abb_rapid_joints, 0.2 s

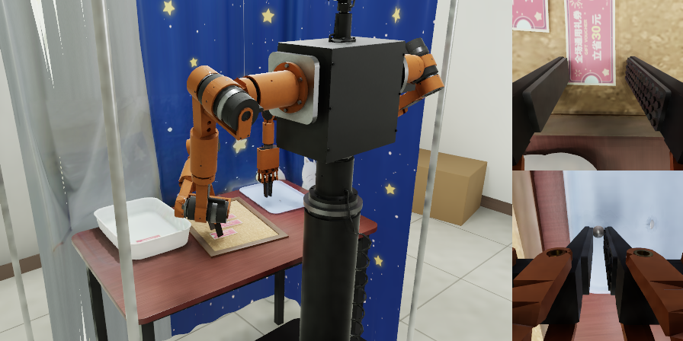R joints 145 -86 -117 -55 24 104 29, 522 -220 57, 1 -1 -100, -18 -98 1, 9. L joints -107 -98 133 -88 -18 97 53, 433 98 31, -4 -24 -97, -98 19 0, 49. Camera -815 964 804, 72 -60 -34, -64 -77 0
T_ROB_R: MoveAbsJ [144.7,-85.8,-116.5,-54.6,24.0,104.1,29.4], vmax, fine, tool0;
T_ROB_R: g_MoveTo 9.1;
T_ROB_L: MoveAbsJ [-107.3,-97.5,133.0,-87.6,-18.2,97.3,53.5], vmax, fine, tool0;
T_ROB_L: g_MoveTo 49.4;

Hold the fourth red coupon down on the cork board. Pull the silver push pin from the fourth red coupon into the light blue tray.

T_ROB_R: MoveAbsJ [144.7,-82.5,-115.8,-52.3,25.2,101.5,26.0], vmax, fine, tool0;
T_ROB_R: g_MoveTo 4.8;
T_ROB_L: MoveAbsJ [-110.6,-100.2,141.5,-81.2,-13.4,98.4,46.3], vmax, fine, tool0;
T_ROB_L: g_MoveTo 64.6;
